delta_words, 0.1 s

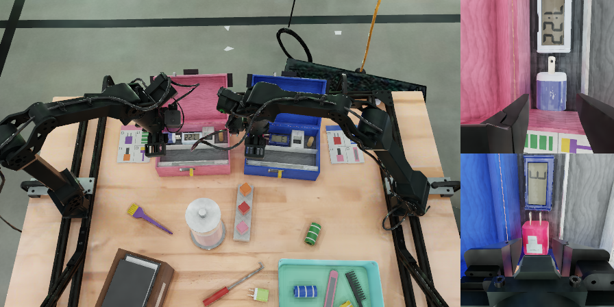R 66 976 509, 3 99 16, -10 16 -98, 37. L -200 948 505, 20 96 18, 4 17 -98, 34. Camera 1033, -1 91 42, 100 1 0

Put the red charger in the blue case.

R left 1 up 16 near 1 tipaway 0 close 1 L right 5 up 5 near 23 tipnear 1 cw 3 tipleft 1 close 1
